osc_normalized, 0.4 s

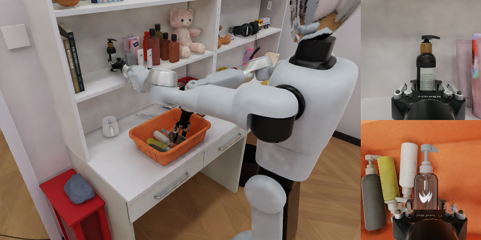R 540 -65 29, 13 26 -96, -10 -96 -27, 55. L 944 -8 408, 97 -25 1, -25 -97 1, 41. Camera -159 778 835, 54 -66 -53, -78 -63 0

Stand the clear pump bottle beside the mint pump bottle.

[0.001, -0.012, 0.077, 0.000, 0.000, 0.000, 0.36, 0.000, 0.000, 0.000, 0.000, 0.000, 0.000, 0.55]
